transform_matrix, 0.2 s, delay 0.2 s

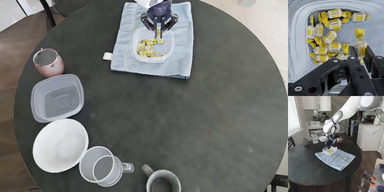R 673 -47 98, 3 2 -100, 7 100 2, 16. Camera 1219 -107 655, -45 0 -89, 1 100 0
matrix: -0.997 0.070 0.025 0.673 0.070 0.997 0.015 -0.047 -0.024 0.017 -1.000 0.098; gripper: 0.016

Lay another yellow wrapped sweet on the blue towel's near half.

matrix: -0.998 0.070 -0.004 0.660 0.070 0.998 0.004 -0.050 0.004 0.003 -1.000 0.105; gripper: 0.000
